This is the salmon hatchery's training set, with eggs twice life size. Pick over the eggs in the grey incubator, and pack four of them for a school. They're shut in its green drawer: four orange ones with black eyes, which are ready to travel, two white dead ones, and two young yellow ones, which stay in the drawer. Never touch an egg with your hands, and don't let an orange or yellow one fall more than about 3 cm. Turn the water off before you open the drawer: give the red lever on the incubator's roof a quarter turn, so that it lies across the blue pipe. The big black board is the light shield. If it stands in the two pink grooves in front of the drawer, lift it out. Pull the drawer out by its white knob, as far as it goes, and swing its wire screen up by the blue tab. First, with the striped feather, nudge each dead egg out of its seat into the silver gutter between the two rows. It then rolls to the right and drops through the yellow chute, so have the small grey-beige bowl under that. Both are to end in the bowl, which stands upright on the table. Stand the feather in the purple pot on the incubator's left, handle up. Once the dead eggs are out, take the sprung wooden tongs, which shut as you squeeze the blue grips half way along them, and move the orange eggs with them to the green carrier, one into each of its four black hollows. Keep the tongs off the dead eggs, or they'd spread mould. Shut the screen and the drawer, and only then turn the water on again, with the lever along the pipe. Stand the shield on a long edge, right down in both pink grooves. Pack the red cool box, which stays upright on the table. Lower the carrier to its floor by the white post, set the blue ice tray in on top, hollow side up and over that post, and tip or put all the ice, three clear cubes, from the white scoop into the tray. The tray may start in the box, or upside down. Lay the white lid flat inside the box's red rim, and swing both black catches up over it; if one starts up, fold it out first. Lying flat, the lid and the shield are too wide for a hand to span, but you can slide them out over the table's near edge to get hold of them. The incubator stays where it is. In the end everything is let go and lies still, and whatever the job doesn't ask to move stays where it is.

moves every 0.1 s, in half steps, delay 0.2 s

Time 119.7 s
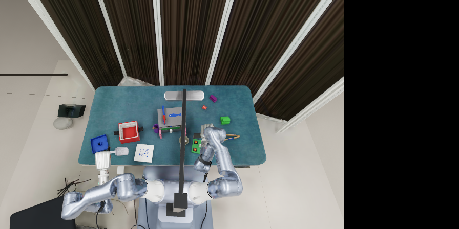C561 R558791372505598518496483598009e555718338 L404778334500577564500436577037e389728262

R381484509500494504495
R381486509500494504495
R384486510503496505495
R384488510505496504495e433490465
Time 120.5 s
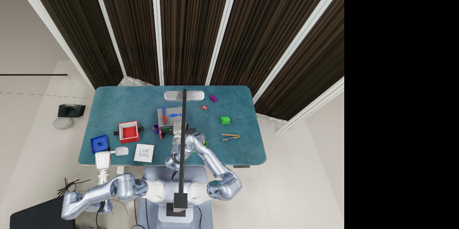C561 R514786376504598520490480598009e529713328 L404778334500577564500436577037e389728262

R455496505
R480500501
hold
hold
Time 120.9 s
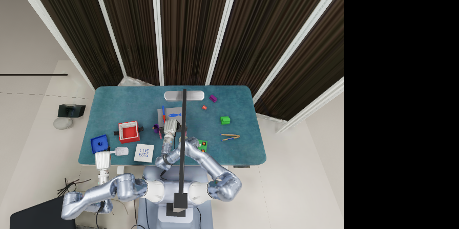C561 R504786377502597523490478597009e523715324 L404778334500577564500436577037e389728262

hold
hold
hold
hold
hold
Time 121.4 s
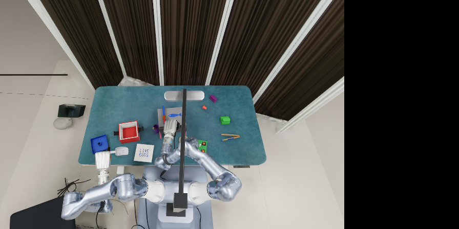C561 R504786377502597523490477597009e523716324 L404778334500577564500436577037e389728262

R502512499501498497495
R504526498503498496495
R501528497
R499520498
R496510497
R496504493
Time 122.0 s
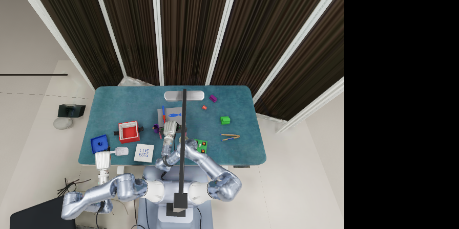C561 R504790377503597524488477597009e522719323 L404778334500577564500436577037e389728262

R499506494499500503495
R503506496499498507495
R506506504496498506495
R509506509493500504495
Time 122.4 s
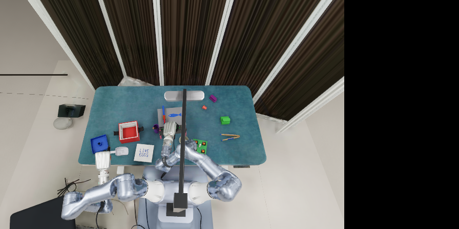C561 R503791376501597524489476596009e522719323 L404778334500577564500436577037e389728262

R505506518482500500495
R500506527474500498495
R498504530470502499495
R500504531471502501495
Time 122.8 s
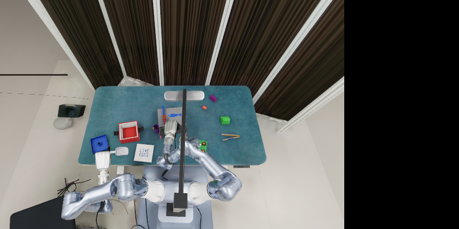C561 R504792379502599513487487598009e526716326 L404778334500577564500436577037e389728262

R501502520486502503495
R500500509
hold
hold
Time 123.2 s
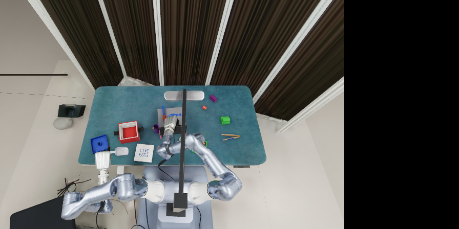C561 R504793383502600501488499599009e530712329 L404778334500577564500436577037e389728262

hold
R501518502
R500538500
R504550498
R504552498
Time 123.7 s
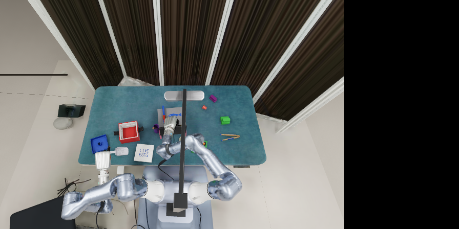C561 R503796383501600502488498599009e530715329 L404778334500577564500436577037e389728262

R504542498
R502532499
R502516499
R502508499
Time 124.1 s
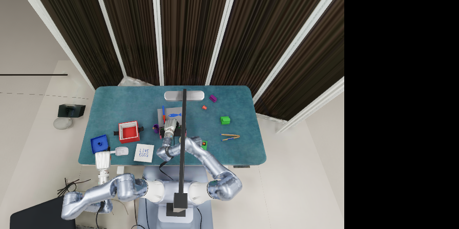C561 R503804383501600502488498599009e529721328 L404778334500577564500436577038e389728262

R502504499497502499520
R502504499497500499520
R502502499498500501512
R503502496500500500505
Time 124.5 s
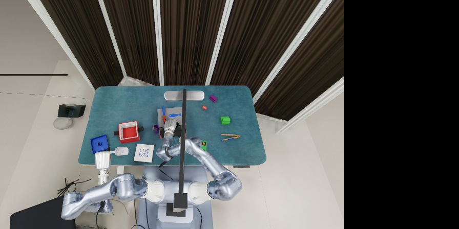C561 R504805383502600501488499599017e528722328 L404778334500577564500436577038e389728262

hold
hold
hold
hold
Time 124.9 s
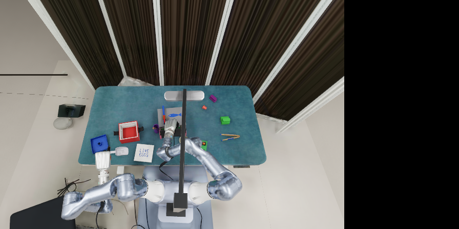C561 R504805383501600502488499599019e529721328 L404778334500577564500436577038e389728262

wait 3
R500478500 L539510507496510505500
R500454500 L577520515491520509500
R528440502504498503500 L605526521489526505500
R559444497504494503500 L607526520489528505500
R597466491504492498513 L609526521489530505500
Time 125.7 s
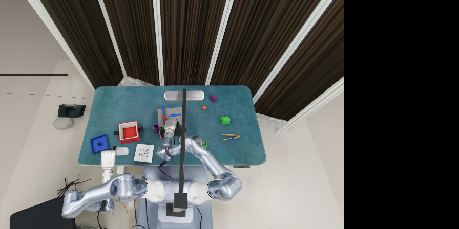C561 R505798382500600502487498599019e532717330 L416781336502580560512440579038e389730264

R608484492506492499513 L609526521488530508500
R617500487505492497521 L611526520488530508500
R617502487504492498517e581502526 L611526520489530505500
R617506487504494500523e583510523 L608528519489528505500
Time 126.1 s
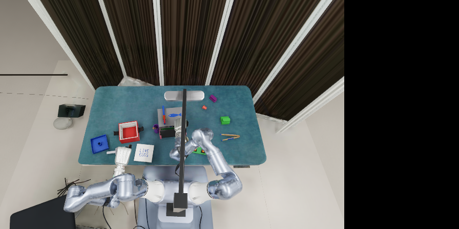C561 R524794380499600506482494598035e545710335 L438787340509585553532448579038e389734271

R619506486506494499517 L608528519488528508500
R618508485505492497523 L609526521488530508500
R618508485506494499517 L609526521489530505500
R621506486506494499523 L608526519489530505500
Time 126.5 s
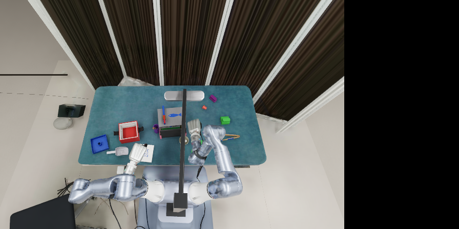C561 R546795378497599510476489596060e560712339 L459793344513589544550456575038e390740281

R620506484505494497517 L608524519490530507500
R619502482503496496523 L611524520488530508500
R618498480501496497517 L610524518488528506500
R619494478498496496515e594484477 L612524517488528506500e546524582
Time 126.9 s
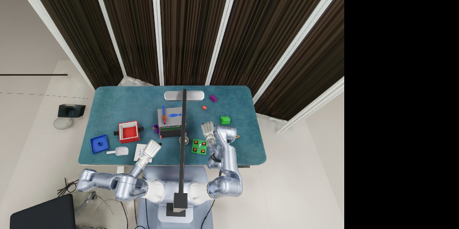C561 R568796375496599514471486595086e575714338 L481798349514593535567465565038e395746295

R621492477495498496509e590474470 L610524518487528509500
R621488477495498496506 L610524518488528511500
R618486476495498496500 L609522516488528511500
R615488475495498496500 L611522515488526511500
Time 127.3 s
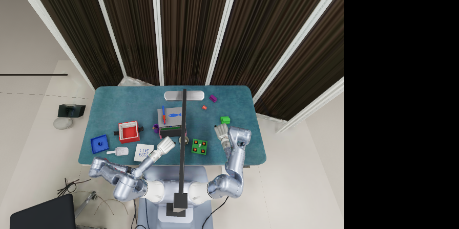C561 R590795370495599511468488594097e591712334 L502803353514596524581475553038e407749313

R613488476495498496500 L610522518488526511500
R571492486 L611522515488526511500
R529496496 L609522516488526511500
L612524512488528511500
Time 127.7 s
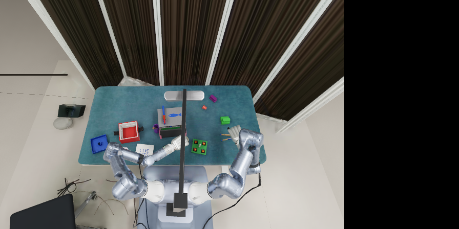C561 R610793365497600508467492594098e599708329 L524808357509599514591486540038e425744330

L610524513488528511500
L608526510488526511500
L606528509488526513500e615484511
L563518499493516508500
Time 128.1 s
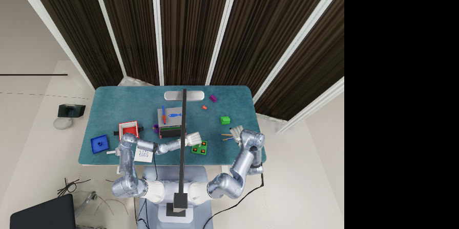C561 R609793366497600508467491594098e600707328 L545814361502600504597497524038e444739338

L523504493498508501500
L502502495
hold
hold
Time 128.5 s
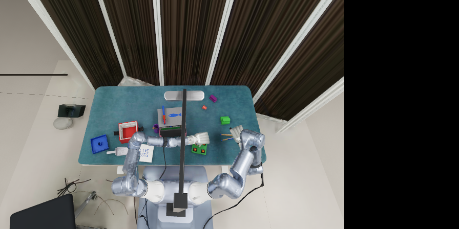C561 R609793366497600508467491594098e600707328 L553816361500600501599500517038e454738339

hold
L501518502
L501536502
L499542498
L501538497
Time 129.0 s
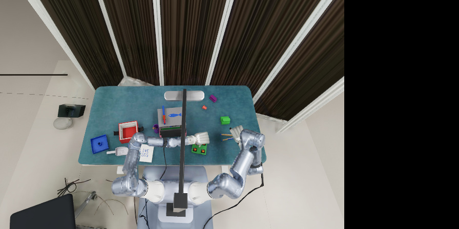C561 R609793366497600508467491594098e600707328 L553819362500600501599500517038e454741338

L500522500500500500461
L499508498498500501461
L500500500500500500490
L500500500500500500493
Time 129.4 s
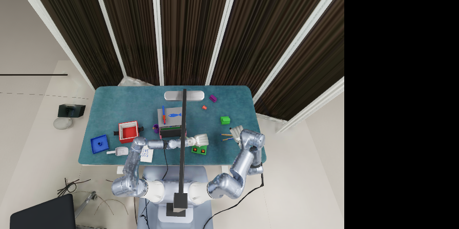C561 R609793366497600508467491594098e600707328 L553824361500600501599500517012e454747335

L500500500500500500493
L500500500500500500493
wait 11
L500476500
L500452500
L487430505500486500493
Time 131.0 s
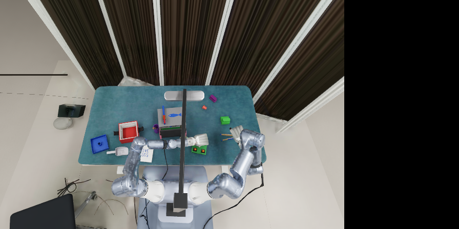C561 R609793366497600508467491594098e600707328 L553823361500600500599500517012e454743337

L470424507500474500493
L448426513501468502493
L434428516501466502493
L428432517500464500493
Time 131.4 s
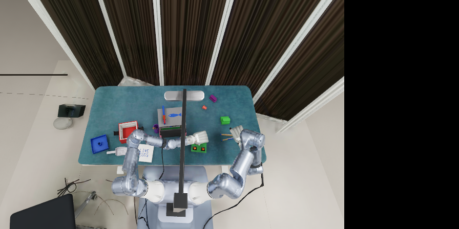C561 R609793366497600508467491594098e600707328 L548808361500600500595500530012e452728341

L425436516500466500493
L421440518500466500493
L421438518500466500493
L419444521500466500493e474438489
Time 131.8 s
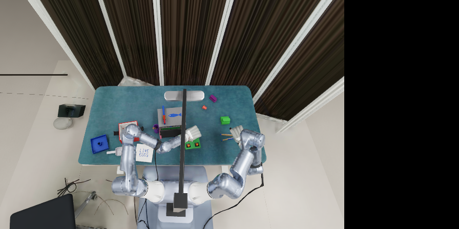C561 R609793366497600508467491594098e600707328 L533795364500600499585501552012e447714341

L416450525500466500493e473440487
L412458529501466502493
L411464532498464501493
L410470535498464501493
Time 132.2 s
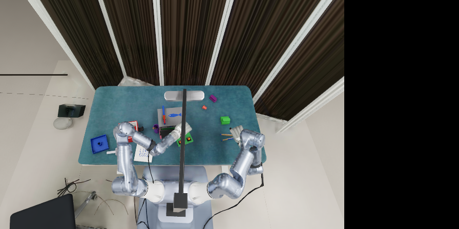C561 R609793366497600508467491594098e600707328 L516785368500600499571501571012e441703339

L410472535498464501493
L408478536498464501493
L408480536498464501493
L405488530498464501493
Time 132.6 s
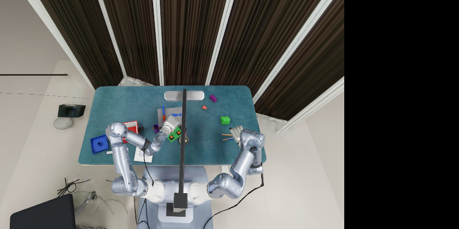C561 R609793366497600508467491594098e600707328 L498779375500600497551502586012e435696336

L404494527498464501493
L402500523498464501493
L400504520498464501493
L399506518500464500493
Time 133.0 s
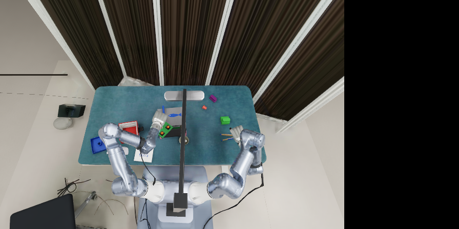C561 R609793366497600508467491594098e600707328 L479778381501600496528504596012e428693332

L398506516499464498493
L397508514500464500493
L397510514500464500493
L400518511500464500493
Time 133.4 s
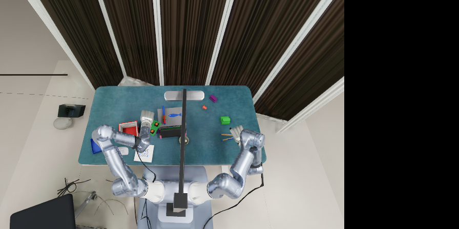C561 R609793366497600508467491594098e600707328 L459779384503600496503504600012e423693329

L401524512500462500493
L408540509498464501493
L414550508498466501493
L418560506496466502493
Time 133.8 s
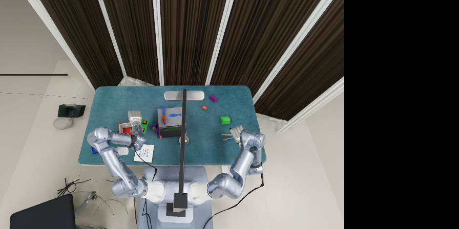C561 R609793366497600508467491594098e600707328 L440784387504600497478504597012e419696329

L421562509496466502493
L427566506496466500493
L430566504498468501493
L461542502498482501493
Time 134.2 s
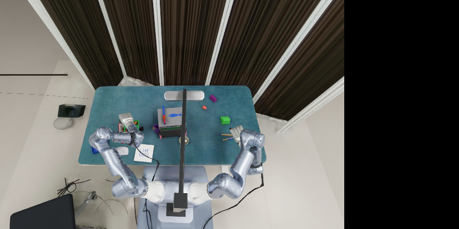C561 R609793366497600508467491594098e600707328 L424796389504600496455506589012e418704331

L487516497
hold
hold
hold
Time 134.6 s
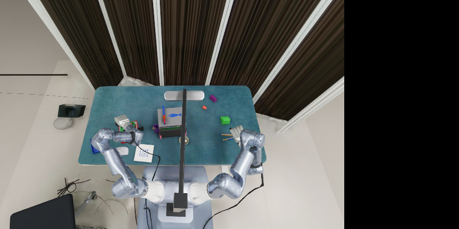C561 R609793366497600508467491594098e600707328 L419801389504600495448506585012e418710332

L501506502
L501512502497500499493
L501514502
L498516501496500500493
L497516499
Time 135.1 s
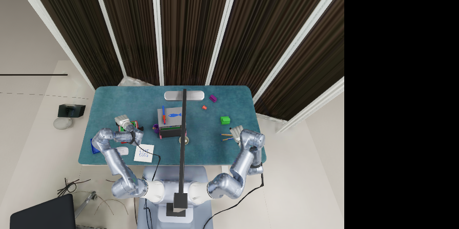C561 R609793366497600508467491594098e600707328 L419803389505600495448507585012e418711333

L497512499497500499493
L497514499
L499516498497500499493
L501516497
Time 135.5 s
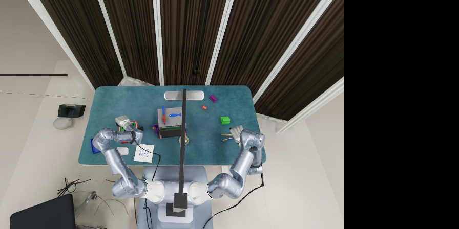C561 R609793366497600508467491594098e600707328 L419805389505600493449509585012e418712333

L501516497
L499516498497500499493
L499512498
L497512499
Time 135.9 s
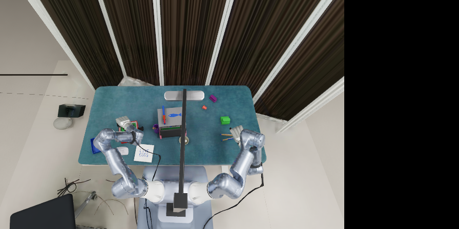C561 R609793366497600508467491594098e600707328 L420809389506599491449511585012e419714333

L499516498
L499516498
L499514498
L494510501
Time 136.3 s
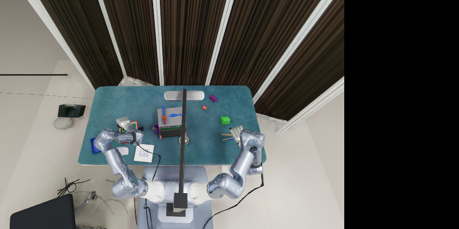C561 R609793366497600508467491594098e600707328 L420811389506599491449511585012e419716334

L491508505
L489504505
L489504505
L493508504503500505493
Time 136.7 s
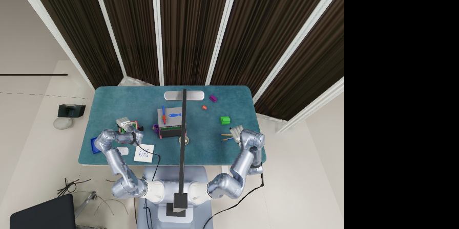C561 R609793366497600508467491594098e600707328 L419813389506599491449511585012e419718334

L497510499506500508493
L501510497506500508493
L501508497505500509493
L503510496505500511493
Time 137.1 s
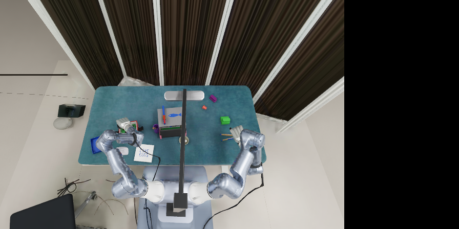C561 R609793366497600508467491594098e600707328 L418815390503600494449507586012e420720334

L502506499504500507493
hold
L497498504
hold
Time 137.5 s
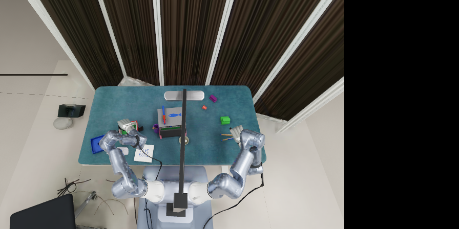C561 R609793366497600508467491594098e600707328 L419816389499600496448503586012e423724336

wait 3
L501518497
L503536496
L503536496
L501524497
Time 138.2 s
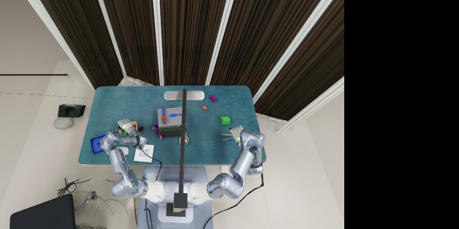C561 R609793366497600508467491594098e600707328 L419819389498600496448502586012e423726336

L499510498
L499506498
L501504497500498500523
L500504496500498500523
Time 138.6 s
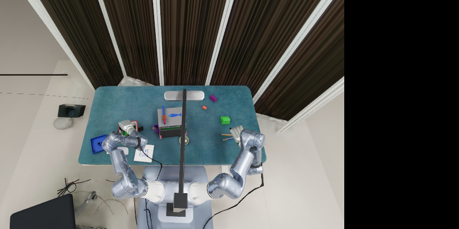C561 R609793366497600508467491594098e600707328 L419822389498600497449502586012e424729336

L500504496499500498514
L499500498500500500505
L499502498
hold
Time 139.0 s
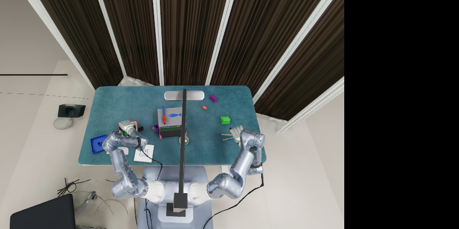C561 R609793366497600508467491594098e600707328 L419822389498600497448502586024e424729336

hold
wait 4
L502476499
L503450501
L474440506498500492500
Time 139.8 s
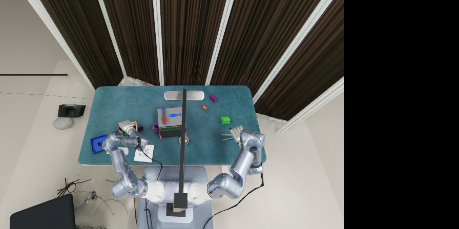C561 R609793366497600508467491594098e600707328 L419821388498600496448502585024e423727335

L449444506495500485500
L411466496492498484508
L396486490490498480508
L387506477490496485512
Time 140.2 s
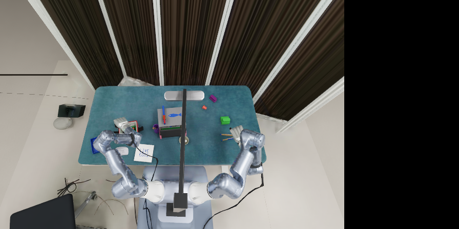C561 R609793366497600508467491594099e600707328 L410811390505600493449509586026e414716330

L387512472495494489510
L397526461497494495513
L396528454501492502510
L405534441505490509511
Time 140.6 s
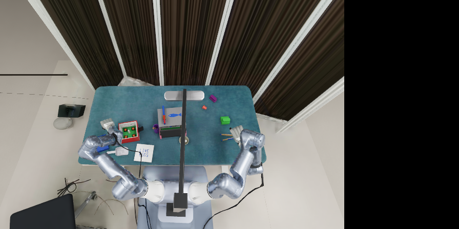C561 R609793366497600508467491594099e600707328 L388813385514598490447516583038e402712320

L410536434507488514508
L422540426510488520506
L428540425512486523500
L462526452505492515500
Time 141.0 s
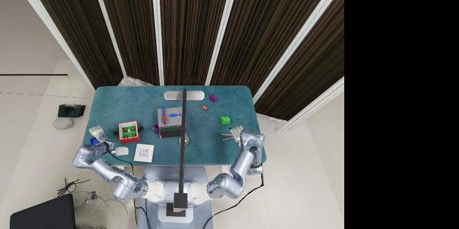C561 R609793366497600508467491594099e600707328 L369820373506600497439506579046e396718312

L487508484
L498496505
hold
hold
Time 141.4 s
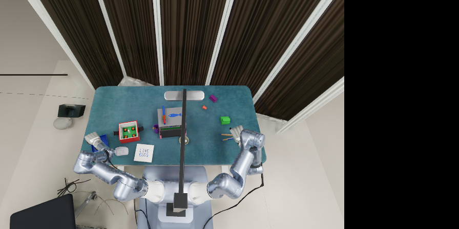C561 R609793366497600508467491594099e600707328 L364823366499600499435500576046e394725308

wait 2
L501518502
L500536500
L503544496
L502540495
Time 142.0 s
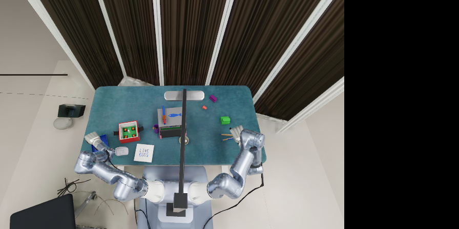C561 R609793366497600508467491594099e600707328 L364826367499600500436500577046e395727309

L500522496500500500460
L500510496499500498460
L498502496500500500475
L498500496500500500477
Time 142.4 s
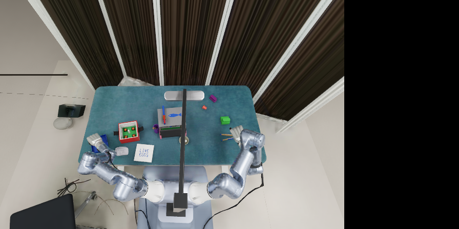C561 R609793366497600508467491594099e600707328 L365831367499600499436500577027e396732309

L498500496500500500477
L498502496500500500477
hold
L498500496
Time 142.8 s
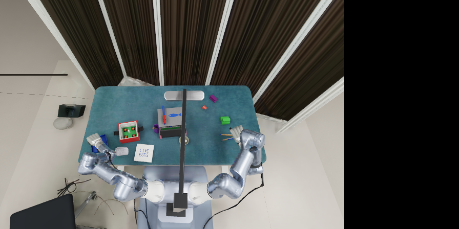C561 R609793366497600508467491594099e600707328 L364831367499600500436500577027e395732309

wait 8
L502478499
L502454499
L516434505495492491490
L540426513491486482490
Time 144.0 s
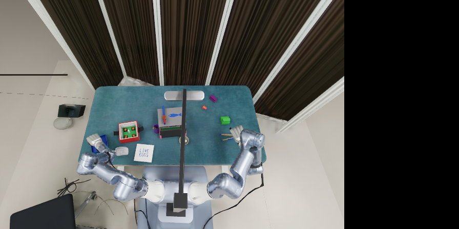C561 R609793366497600508467491594099e600707328 L365827366500600499436501577027e395727309

L567432526492484479490
L579442527494484479490
L588458531495490482490
L587466534496496488490
